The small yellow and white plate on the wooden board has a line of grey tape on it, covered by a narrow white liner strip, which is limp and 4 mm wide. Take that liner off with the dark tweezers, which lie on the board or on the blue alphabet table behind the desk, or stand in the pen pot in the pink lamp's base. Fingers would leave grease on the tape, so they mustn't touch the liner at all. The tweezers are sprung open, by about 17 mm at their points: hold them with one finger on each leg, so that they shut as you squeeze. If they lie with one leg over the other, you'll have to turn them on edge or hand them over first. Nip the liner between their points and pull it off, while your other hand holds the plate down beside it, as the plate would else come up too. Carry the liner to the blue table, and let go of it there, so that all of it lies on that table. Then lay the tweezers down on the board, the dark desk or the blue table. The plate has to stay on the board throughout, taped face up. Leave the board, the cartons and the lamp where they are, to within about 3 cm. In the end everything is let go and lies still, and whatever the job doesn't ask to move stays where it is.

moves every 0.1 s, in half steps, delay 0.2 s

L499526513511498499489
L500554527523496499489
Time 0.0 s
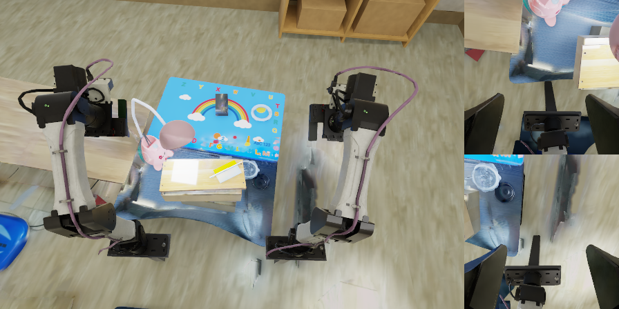C562 R576670355502588548600499497087 L416669357502588548600498499087

L499558528527496500493
L497544546540492500488
L494536561551490500488
L495532557547490499493
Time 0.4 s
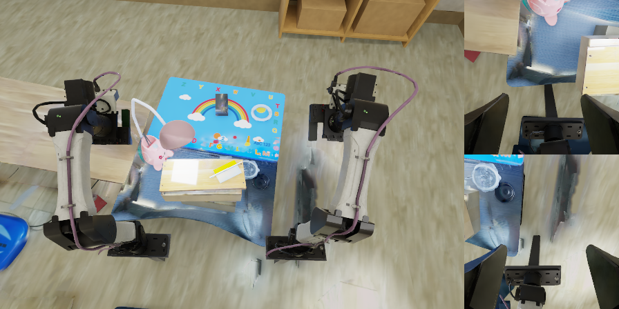C562 R576670355502588548600499497087 L416682358501586551600498500072

L491534559547490499488
L485534562551488497489
L485530553545488497493
L490530553547486496488
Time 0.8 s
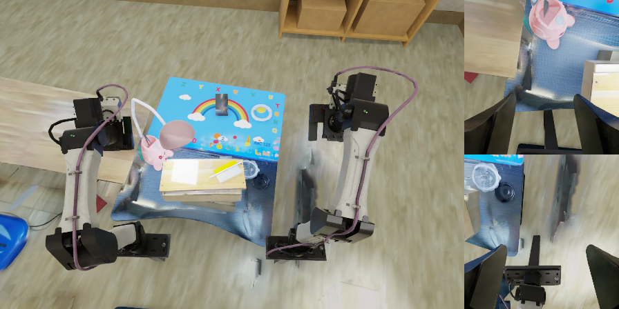C562 R576670355502588548600499497087 L415694363499577564600498503055

L499526561551486497488
L503524554548488497493
L505524558548486497488
L505520566552484498489
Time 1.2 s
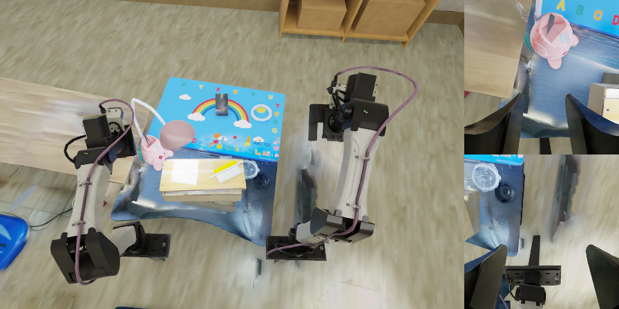C562 R576670355502588548600499497087 L415707366496568573600496509044

L505514561549484498493
L501514562549480498500
L498508568549480498500
L500514564547480499500
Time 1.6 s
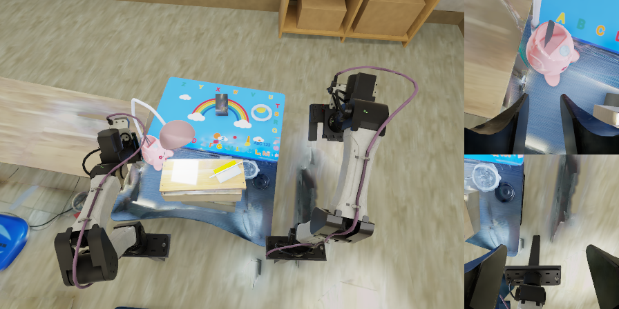C562 R576670355502588548600499497087 L416717371492557582599494514033

L496496550540484498500
L494480549540484498500
L493472550538486499500
L497486543531488498500
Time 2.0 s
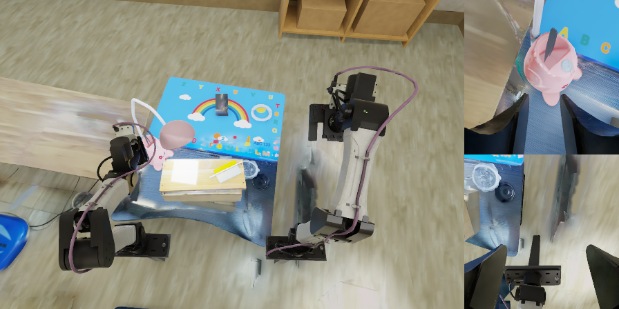C562 R576670355502588548600499497087 L416724376487547587598492519033

L498494533525490498500
L499486528525490498500
L500484527524490497500
L500486524522492496500
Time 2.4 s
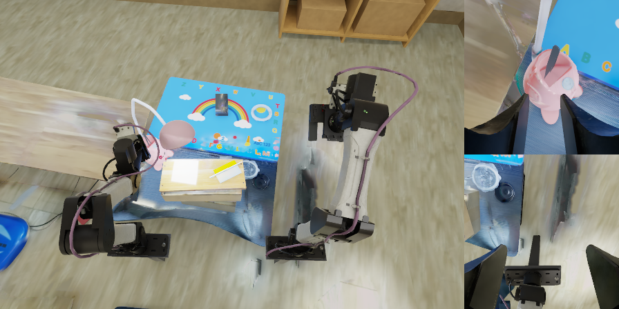C562 R576670355502588548600499497087 L416727380483540590597491523033

L500490521521492497500
L500494518518492497500
L501488514515494498500
L502482513515496498500
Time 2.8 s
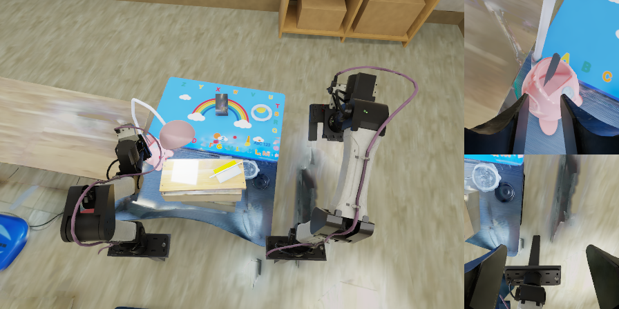C562 R576670355502588548600499497087 L416729383480536591596490525033

L501480508514496496500
L502486507511496497500
L502490504508498497500
L503492503507498498500
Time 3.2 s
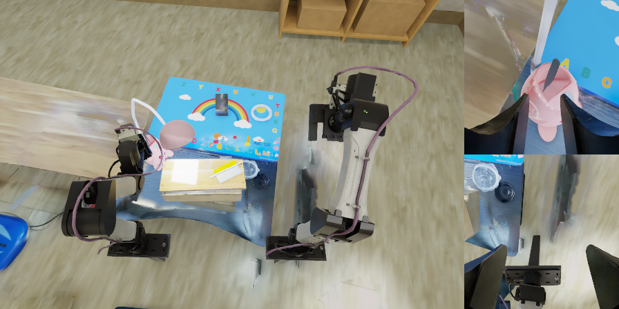C562 R576670355502588548600499497087 L415727384479533592596489525033

L503492503505498497500
L503494503
hold
hold
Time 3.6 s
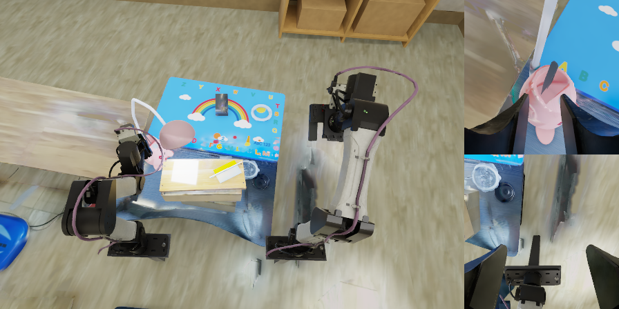C562 R576670355502588548600499497087 L416727384479531593596487526033

hold
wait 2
L501508517500490503500
L505514534501478501500
L503508532501480501500
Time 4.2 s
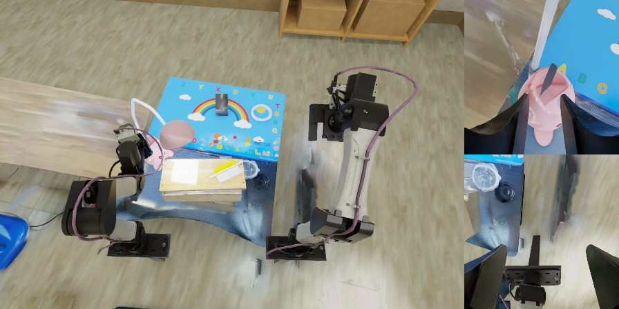C562 R576670355502588548600499497087 L416727384478530593595487527033

L494486546510474501495
L485470551516472500495
L490476550514474502500
L488482540510478501500
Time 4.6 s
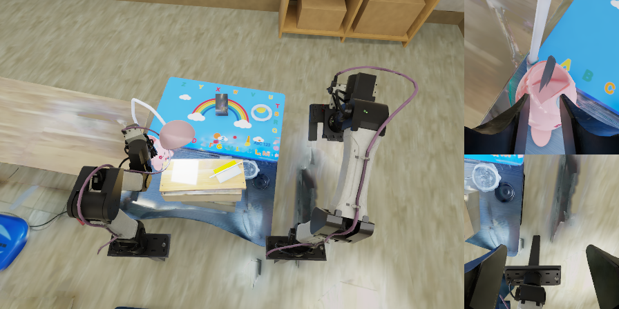C562 R576670355502588548600499497087 L418732388469533589593489536029

L485482535510482501500
L485482535508484499500
L488484535508486499500
L491486532506488500500
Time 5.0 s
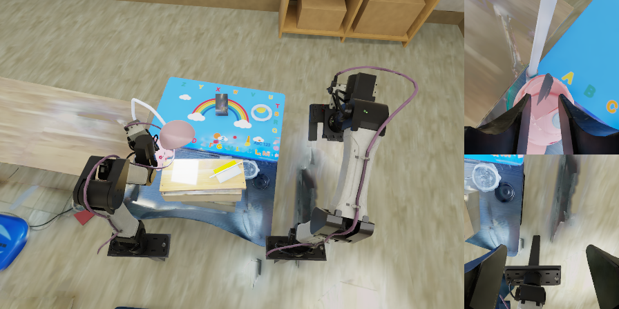C562 R576670355502588548600499497087 L417733392461531587589489544029

L492488530506488500500
L492488527506490500500
L494488522504494501500
L495486517
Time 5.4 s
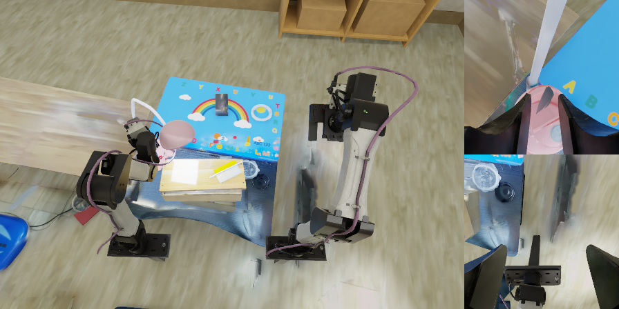C562 R576670355502588548600499497087 L415733395457530585587488548029

L498484517
L498484517
L498484517
L499486513
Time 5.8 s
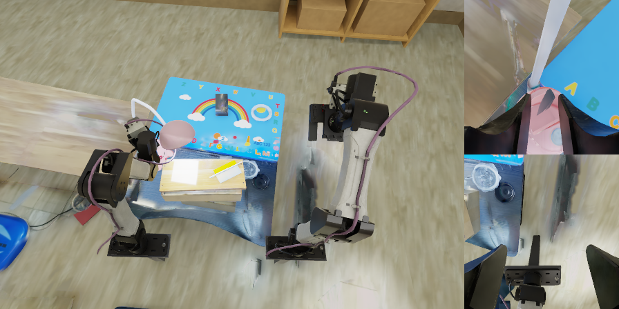C562 R576670355502588548600499497087 L415733395456530585586488549029

L499494507
hold
hold
hold
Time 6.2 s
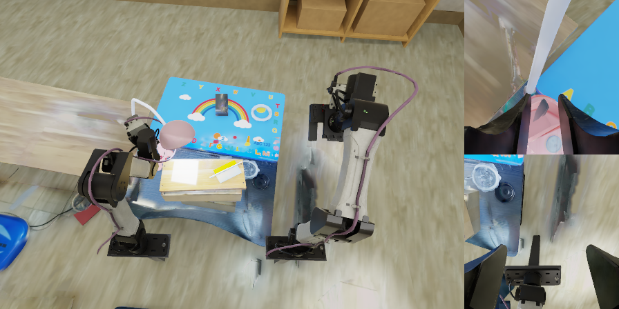C562 R576670355502588548600499497087 L415731397455528585586487549029

hold
L501500496499500499472
L502498494499500499472
L502498494499500499487
L502498494499500499494
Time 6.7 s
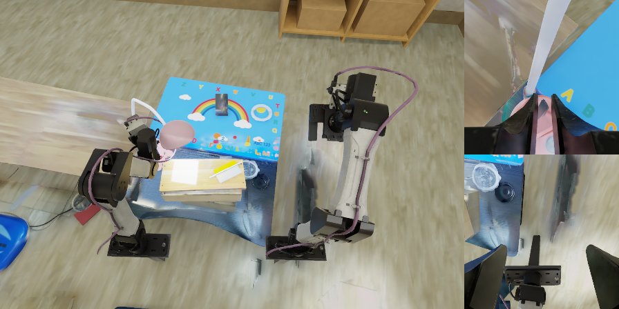C562 R576670355502588548600499497087 L415731397455528585586487549007

L502498494499500499494
L502498494499500499494
L502498494
L501496496
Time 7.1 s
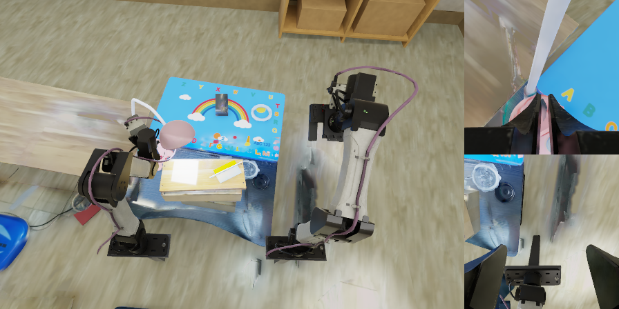C562 R576670355502588548600499497087 L415731397455528585586488550007

L501496496
L503496497
hold
hold
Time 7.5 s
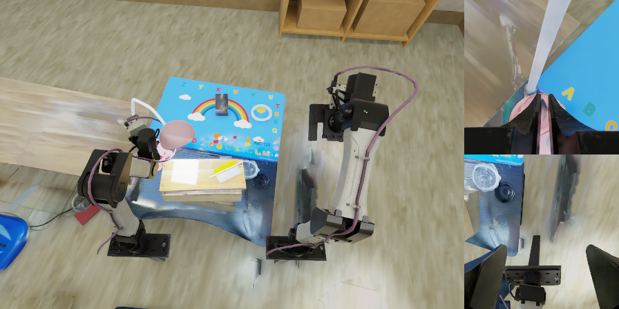C562 R576670355502588548600499497087 L415731396455529585586488550007

hold
hold
L500486497502508504494
L498474496503516505494
L499456492508528509494
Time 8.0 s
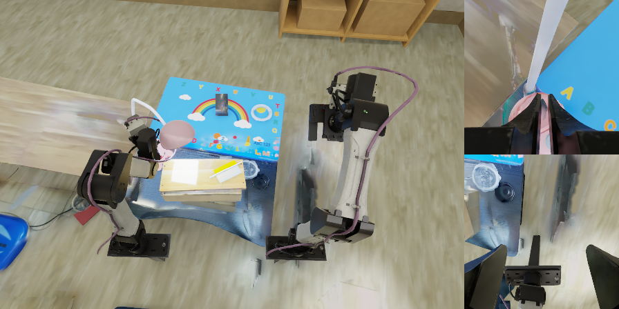C562 R576670355502588548600499497087 L416731396455529585586487550007

L502446489508538512494
L499434486509544516494
L506424487514548518494
L508422485511550515494
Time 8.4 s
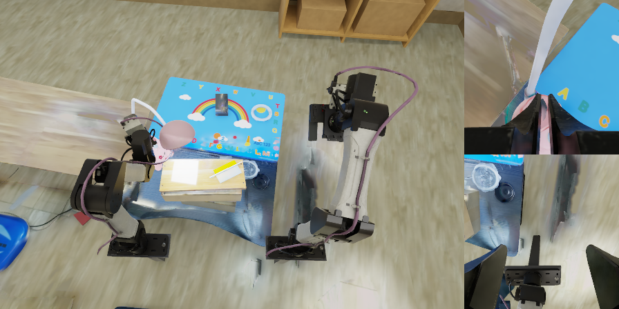C562 R576670355502588548600499497087 L415722394465524591591487539007

L510430482506548514494
L509440484499546510494
L512448487492544509494
L516466479482546514494
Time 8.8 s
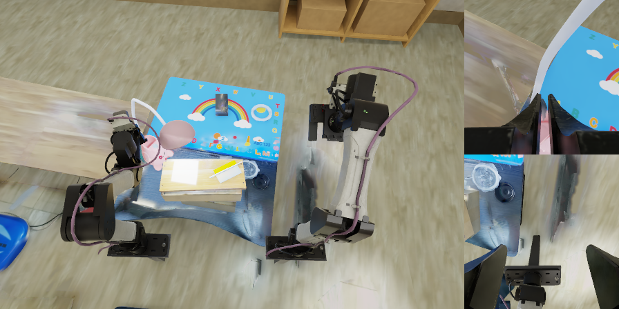C562 R576670355502588548600499497087 L413706391481512597597488521007

L522468472477550520494
L529478459475554526494
L535488451472556529494
L539498447471556530494
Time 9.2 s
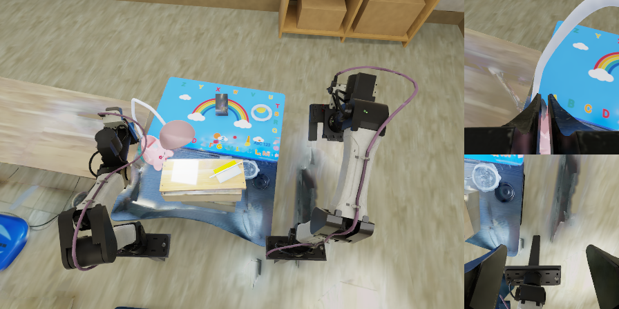C562 R576670355502588548600499497087 L414699387497518598600494504007

L542504444471556530494
L543504442472554531494
L542502441474552533494
L543502439475552531494
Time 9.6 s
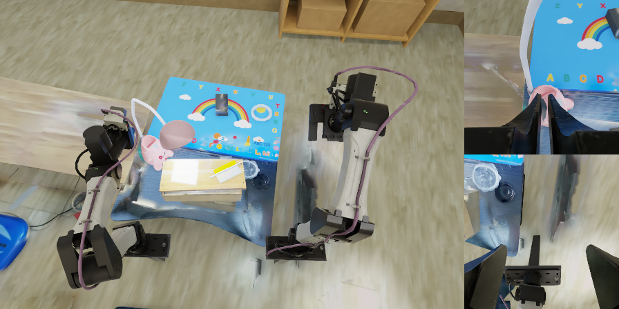C562 R576670355502588548600499497087 L419697379516532594598506481007

L544502438475552531494
L547506438475552531494
L549506436475552531494
L556506434476552533494
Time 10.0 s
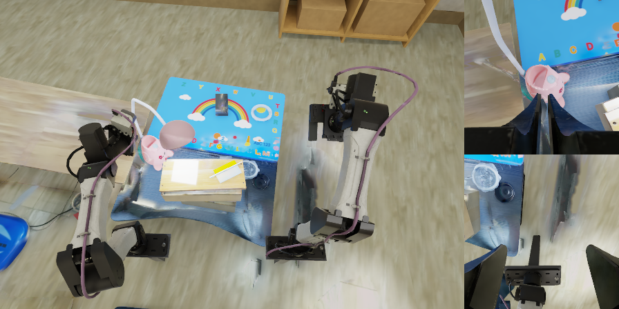C562 R576670355502588548600499497087 L423696370527546585591517462007

L557506433476552533494
L554506433476550533494
L547508435477546535494
L541512435475542537494
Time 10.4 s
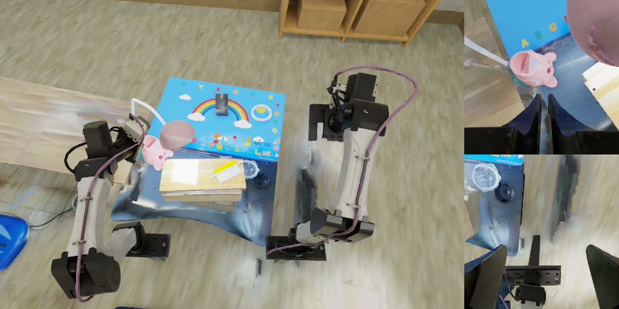C562 R576670355502588548600499497087 L432696361538559571576524440007

L539514435474540538494
L536514436474538538494
L536516438474536541494
L535522440471534541494
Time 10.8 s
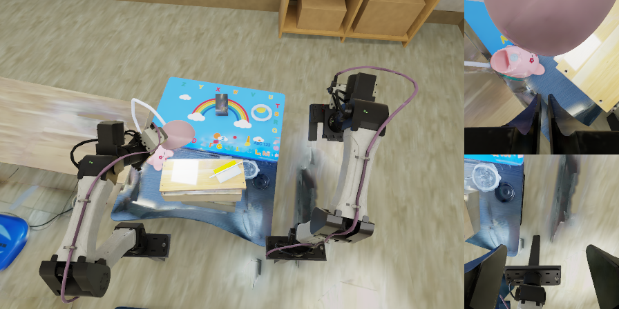C562 R576670355502588548600499497087 L441696352541572557557529423007

L535526443471532541494
L532526446471528544494
L532524446471526544494
L532526448471524544494
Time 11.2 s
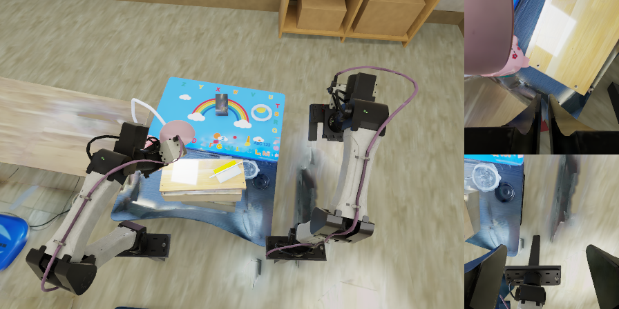C562 R576670355502588548600499497087 L450698343536584540534529410007

L533528451471520544494
L533532454470518546494
L536534457470518546494
L536538465470516546494
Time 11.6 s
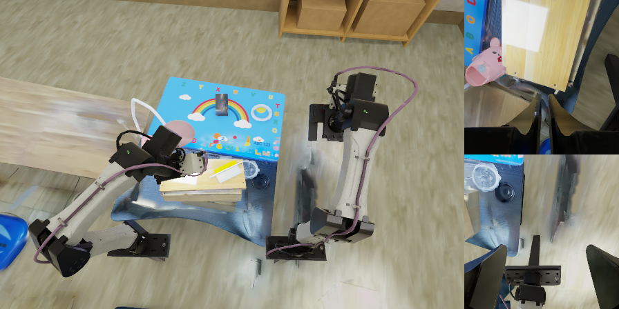C562 R576670355502588548600499497087 L459701336525594525512522403007

L535542472467516546494
L529548488467514546494
L521548497470514543494
L507540498472512537494
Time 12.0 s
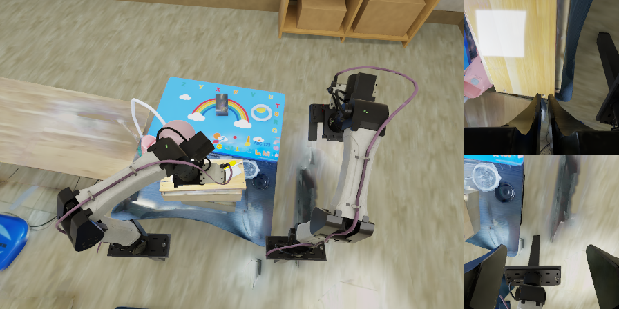C562 R576670355502588548600499497087 L469708334509599511498511401007

L494534500478512531494
L487528502480510525494
L482526503482510524494
L482524503483510522494
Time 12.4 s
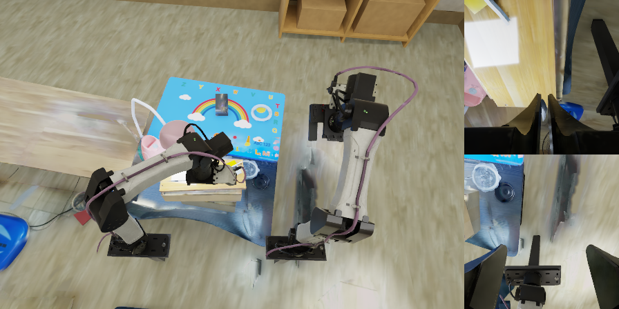C562 R576670355502588548600499497087 L473713336499600503495503400007

L482522503484510521494
L480520504483508519494
L479520505484508518494
L479520505483508519494
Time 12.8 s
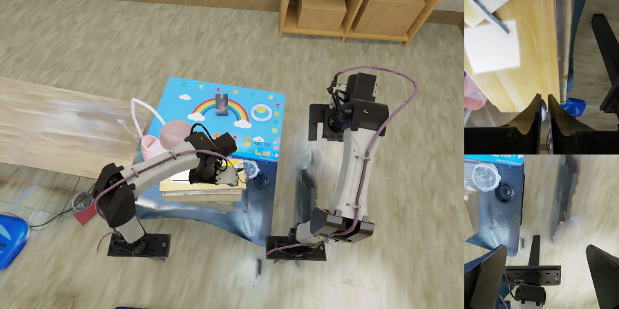C562 R576670355502588548600499497087 L474716337495600501492501400007

L479518503484506518494
L479514500485506516494
L476510497487504515494
L476508497487504515494
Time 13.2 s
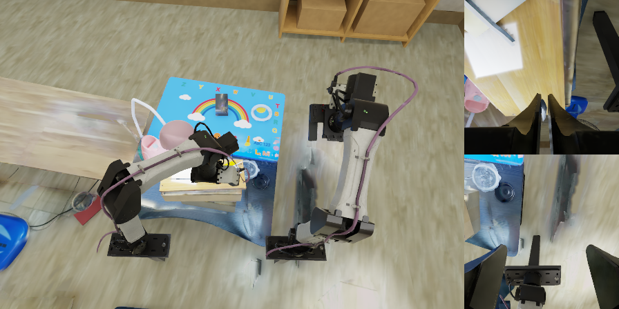C562 R576670355502588548600499497087 L475718338493600500490499400007

L476508494487504515494
L476508494487504515494
L477506493488504513494
L481502491491502510494
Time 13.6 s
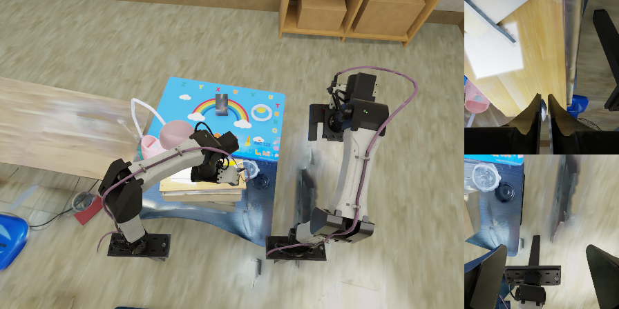C562 R576670355502588548600499497087 L474719339491600498489497401007

L488498492493502507494
L494498495
L497500497
hold
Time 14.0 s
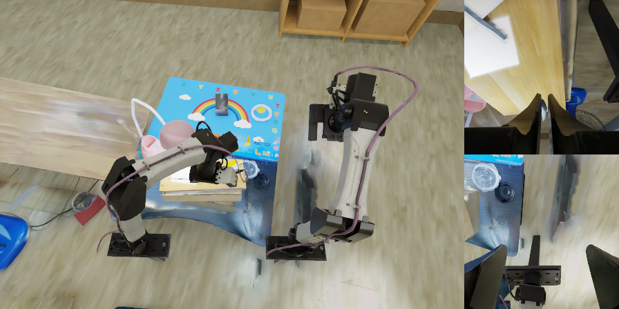C562 R576670355502588548600499497087 L472719338487599494488493401007

hold
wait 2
L500512500497500503494
L500522500495500506494
L500524500495500506494
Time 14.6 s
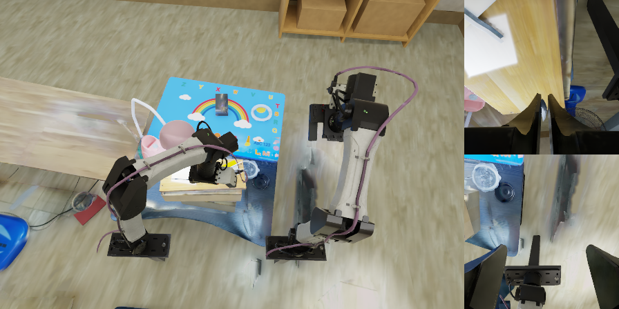C562 R576670355502588548600499497087 L472719338486599494488492401007

L500524500495500506494
L501520501496500504494
L501520501496500504494
L501516501
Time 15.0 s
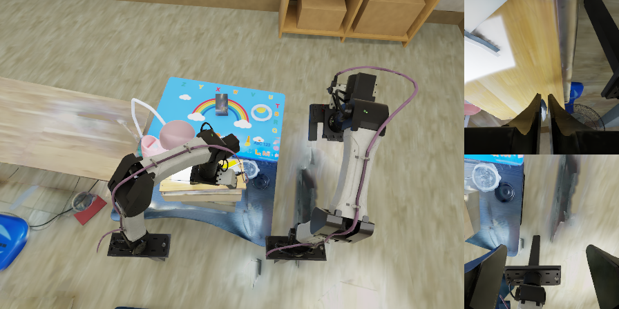C562 R576670355502588548600499497087 L471723338482598490489488401007

L503516503499500501494
L503516503499500501494
L503514503
L503512503
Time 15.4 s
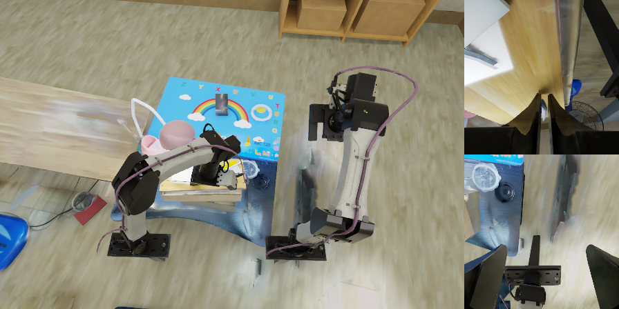C562 R576670355502588548600499497087 L471725337479597488489485402007

L504508504
L504508504
L504508504
L504508504
L504508504
L503508503
L504508504
L503508503
L504508504501500499514
L503508503501500499508
L503508503501498499506
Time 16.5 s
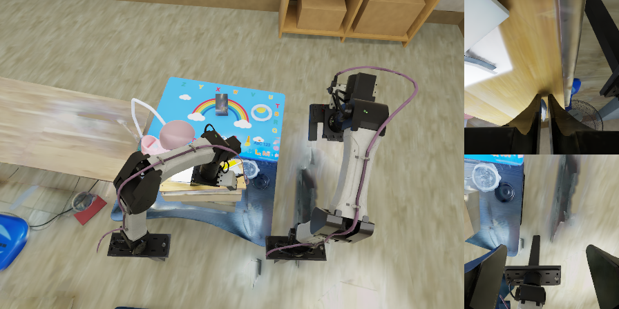C562 R576670355502588548600499497087 L471725337479597487489485402008

L506508505
L506508502
L506508502
L506508502
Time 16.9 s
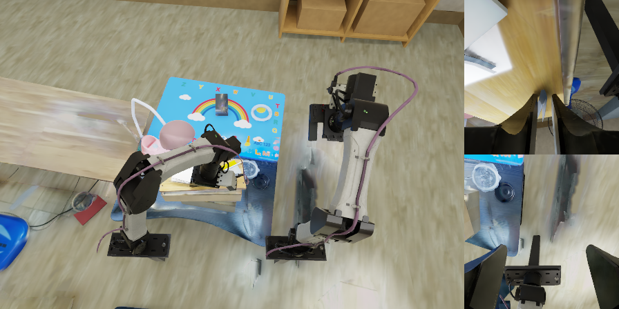C562 R576670355502588548600499497087 L471725337478597487489485402014

L506508502
L506508502
L506508502
L506508502
L506508502
L506508502
L506508502
L506508502
R471508496503490503489 L507496504505500494512
R443518492507480504489 L509484505509500490512
R421522489510474506493 L510472506512500487508
R409512491517470507489 L512460508516500479500
R406504497523470510489 L510448506518500476500
